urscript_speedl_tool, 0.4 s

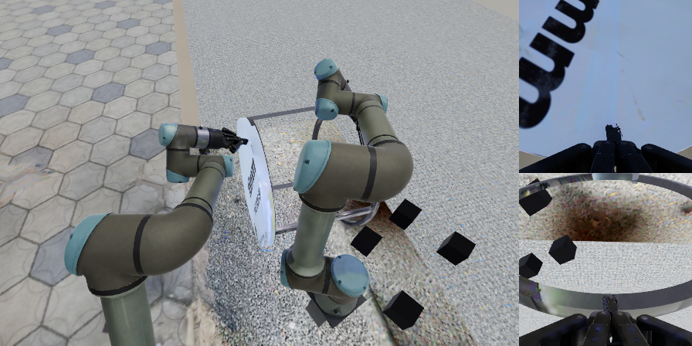R 399 697 866, 58 79 17, -26 -2 97, 1. L -60 717 748, 78 47 40, -44 -3 90, 1. Camera 1321, 0 77 63, 100 0 0

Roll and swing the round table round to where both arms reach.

speedl(in_tool([-0.002, 0.004, -0.008, -0.03, -0.01, 0.02]), a=5) # right
rq_move(255) # right
speedl(in_tool([0.005, 0.005, -0.005, -0.02, 0.00, 0.00]), a=5) # left
rq_move(254) # left
